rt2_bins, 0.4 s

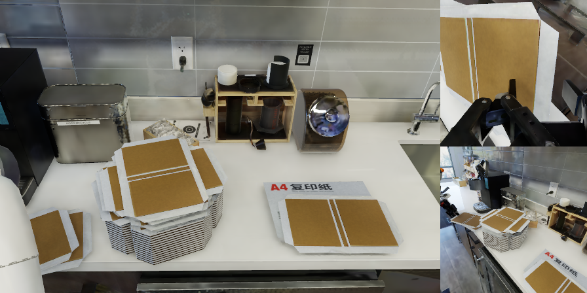R 364 405 10, 37 -60 -71, -37 60 -71, 56. Camera -106 -212 777, 79 1 -62, 3 -100 2

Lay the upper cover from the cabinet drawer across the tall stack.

0 128 128 128 128 128 128 211
